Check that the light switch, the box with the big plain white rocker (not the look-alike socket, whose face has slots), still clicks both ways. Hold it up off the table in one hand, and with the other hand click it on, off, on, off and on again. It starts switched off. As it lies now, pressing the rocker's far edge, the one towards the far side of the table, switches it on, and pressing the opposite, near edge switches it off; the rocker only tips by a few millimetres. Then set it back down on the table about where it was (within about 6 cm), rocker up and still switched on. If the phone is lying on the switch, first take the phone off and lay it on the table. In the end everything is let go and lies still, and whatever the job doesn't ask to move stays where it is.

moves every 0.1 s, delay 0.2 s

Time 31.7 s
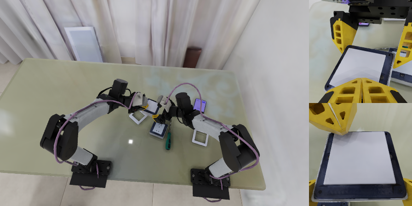C561 R505701350421551535541500591086 L495693351586550509498521402000

R499498501 L497500500498498503500
R497494501502498503490 L496488500497497504500
R497495501502498503490 L496481500498497504500
R499498500 L497483501499498503500
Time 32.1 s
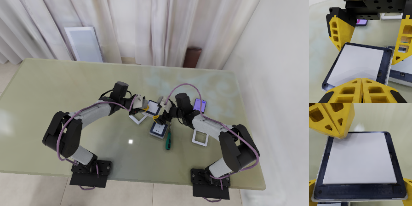C561 R506702350423553536542500591086 L495694350587549507496520402000

R500500499 L497489501499498503500
R500502498 L497499500498498504500
R500503498 L497504500498498503500
R501503498 L497504501499498503500
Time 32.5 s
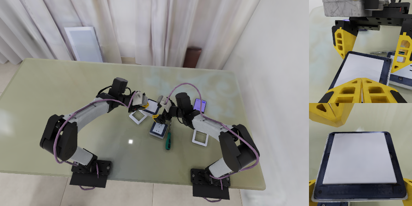C561 R505701350421551535540500591086 L495688350587549507496520402000

R501503499 L498503502500498502500
R501503499 L498503503501498502500
R501503499 L498502503501498502500
R501503499 L498502503
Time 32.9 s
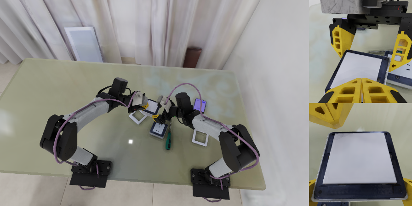C561 R505701350421550535540500592086 L495689350587550506496519402000

R501503499 L499501502
R501503499
R501503499
R500502500
